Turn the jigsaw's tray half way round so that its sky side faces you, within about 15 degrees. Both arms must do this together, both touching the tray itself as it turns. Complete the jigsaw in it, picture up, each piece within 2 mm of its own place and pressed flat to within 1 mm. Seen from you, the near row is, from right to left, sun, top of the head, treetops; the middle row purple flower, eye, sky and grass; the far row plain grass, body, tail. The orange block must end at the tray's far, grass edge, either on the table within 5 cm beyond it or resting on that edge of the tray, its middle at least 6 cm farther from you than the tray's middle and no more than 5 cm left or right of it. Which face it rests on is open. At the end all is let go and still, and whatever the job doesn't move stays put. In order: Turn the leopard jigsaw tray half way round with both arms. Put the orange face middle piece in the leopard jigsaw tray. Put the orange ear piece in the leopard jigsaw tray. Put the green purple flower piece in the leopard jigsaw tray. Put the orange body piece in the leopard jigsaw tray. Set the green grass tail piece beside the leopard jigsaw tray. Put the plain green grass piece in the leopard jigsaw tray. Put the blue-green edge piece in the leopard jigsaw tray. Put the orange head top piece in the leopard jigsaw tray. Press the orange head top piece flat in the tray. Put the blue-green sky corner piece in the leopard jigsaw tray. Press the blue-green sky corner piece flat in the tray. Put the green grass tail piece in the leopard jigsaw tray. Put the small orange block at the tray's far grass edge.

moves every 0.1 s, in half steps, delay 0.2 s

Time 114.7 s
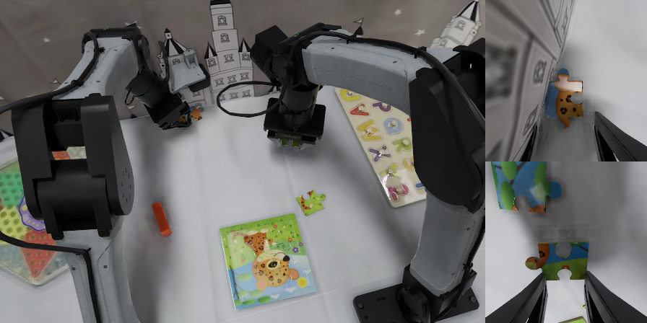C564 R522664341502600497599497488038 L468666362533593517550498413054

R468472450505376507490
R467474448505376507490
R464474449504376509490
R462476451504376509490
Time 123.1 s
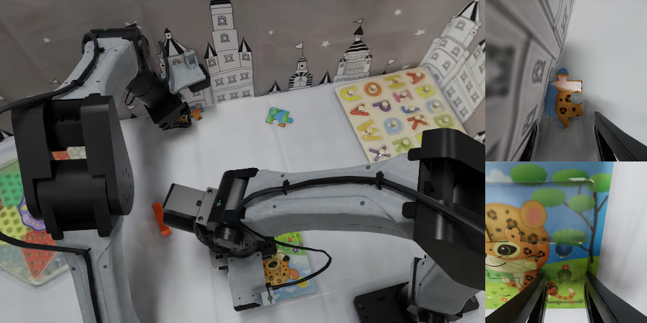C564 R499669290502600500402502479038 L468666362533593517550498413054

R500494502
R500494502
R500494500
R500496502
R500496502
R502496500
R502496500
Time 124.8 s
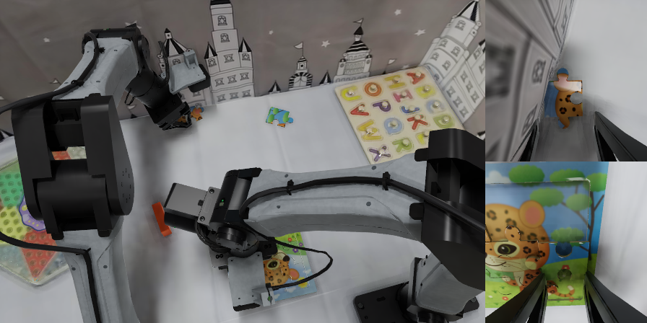C564 R498668290500600500402500480038 L468666362533593517550498413055

R499500496
hold
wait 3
R500500500500498500514
R500500500500498500514
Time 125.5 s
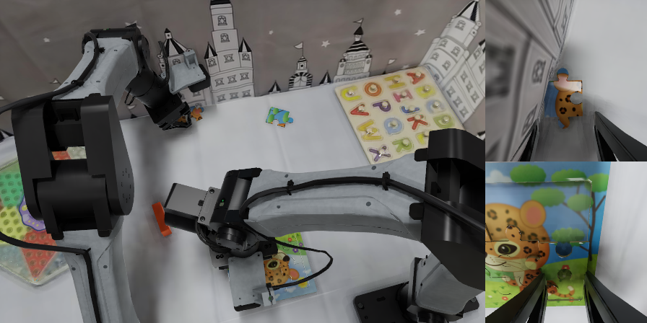C564 R498668290500600500402500479038 L468666362533593517550498413055

R500500500500498500511
hold
hold
hold
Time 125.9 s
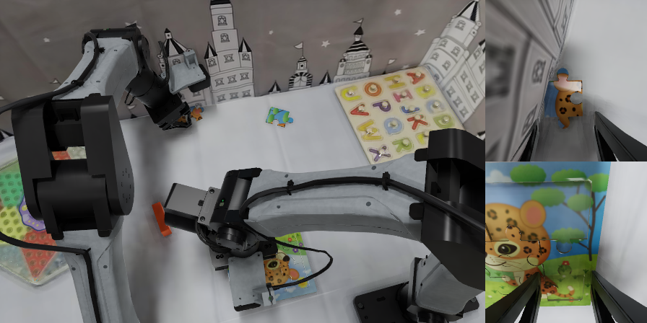C564 R498668290500600500402500479050 L468666362533593517550498413055

hold
hold
hold
hold
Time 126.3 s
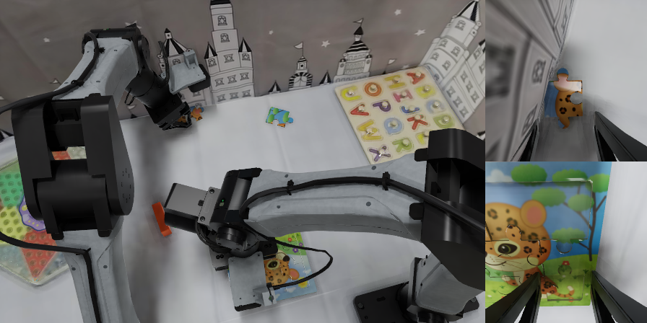C564 R498668290500600500402500478050 L468666362533593517550498413055

R500482500
R500462500
R501448504500508500500
R500436510498516500500
R504452528498542500500 L500504502494498509500
R515472544495568497500 L499508504487498520500
R523488561493594496500 L499514506484496527500
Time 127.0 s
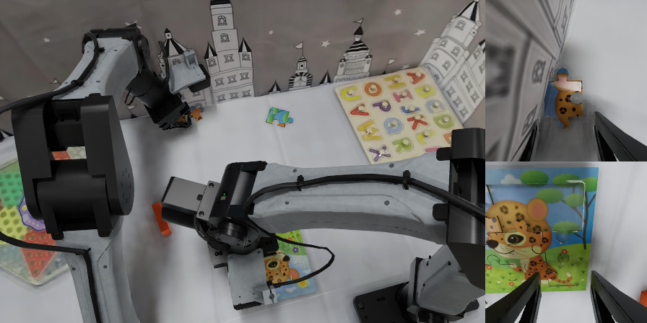C564 R498662290499600500402499480050 L468666362533593517550498413055

R520490566490610498500 L501532504479496532500
R514490567491618502500 L498552489474496525500
R510492566489620504500 L490558479474494517500
R510498564489622504500 L486550479479494510500
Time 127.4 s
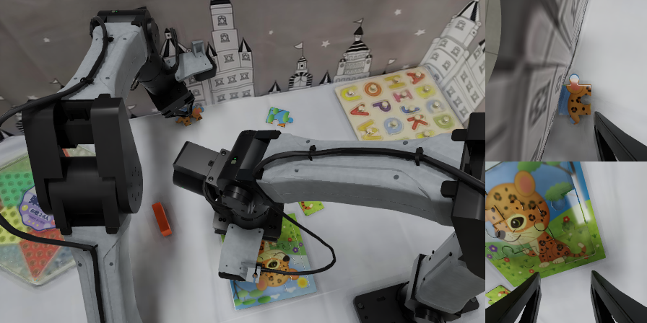C564 R502660300500600500402500522050 L468662366522596517550504413055

R508500565489624506500 L487536487487496505500
R508502565490624506500 L489536494489496504500
R505502569490624508500 L491538494491496502500
R500500574494624511500 L493536494491496502500
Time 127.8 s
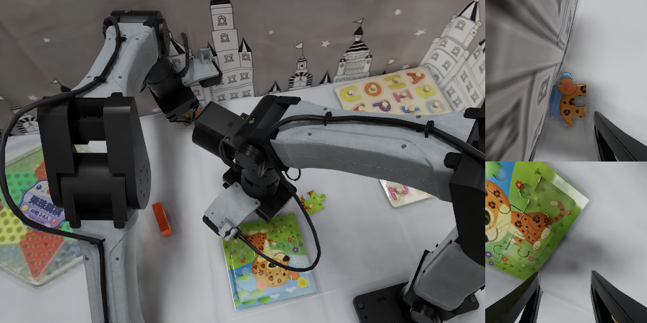C564 R505659311497600498431499572050 L469665364518598511550501413055

R497500577495626511500 L493530494494498501500
R497500577497626512505 L495530495494498501500
R497500579497626512505 L495530495494498501500
R498500582499626512500 L495530495494498501500
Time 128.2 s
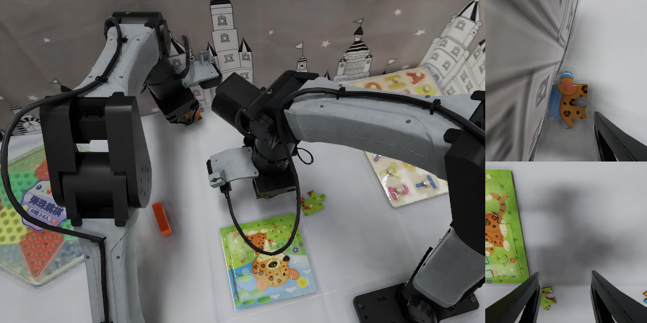C564 R509660321494600500483499599051 L468666364517598511550501414055

R499500586501628513500 L495530495494498501500
R501500588506628511500 L495530495494498501500
R504500591506628510500 L495528495
R505500595508628508500 L495520497
